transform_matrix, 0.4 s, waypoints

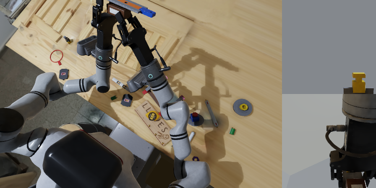R 415 113 443, 38 74 56, -84 2 54, 30. L 425 174 458, 54 -2 84, -84 2 54, 44. Camera 228 -95 763, 11 19 -97, 54 -84 -10
right matrix: -0.390 -0.840 0.377 0.415 0.675 0.017 0.738 0.113 -0.626 0.542 0.560 0.443; gripper: 0.030
left matrix: 0.029 -0.839 0.543 0.425 1.000 0.020 -0.024 0.174 0.009 0.544 0.839 0.458; gripper: 0.044

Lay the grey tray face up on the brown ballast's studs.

right matrix: -0.393 -0.839 0.376 0.414 0.676 0.013 0.737 0.114 -0.623 0.544 0.562 0.443; gripper: 0.000
left matrix: 0.033 -0.837 0.546 0.423 0.999 0.024 -0.023 0.174 0.006 0.546 0.838 0.455; gripper: 0.000
